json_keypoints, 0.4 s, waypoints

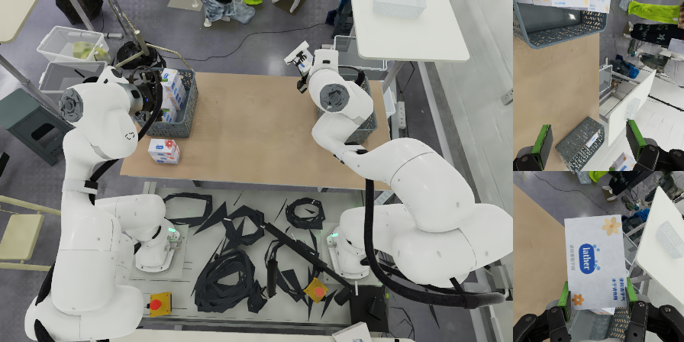R 499 -190 360, 83 2 -56, 41 -70 59, 55. L 353 289 378, 68 -25 -69, 71 -4 71, 81. Camera -221 -24 1069, 42 2 -91, 4 -100 0
{"right": {"points": [399.6, -192.7, 427.0, 483.7, -164.3, 337.9, 514.5, -216.5, 381.9]}, "left": {"points": [272.0, 320.0, 460.2, 389.2, 287.6, 413.4, 317.7, 291.4, 341.7]}}

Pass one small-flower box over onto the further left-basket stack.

{"right": {"points": [339.6, -106.3, 502.9, 444.2, -83.8, 445.8, 457.4, -97.5, 475.4]}, "left": {"points": [263.7, 275.5, 519.2, 388.5, 240.2, 505.8, 338.2, 242.6, 417.4]}}
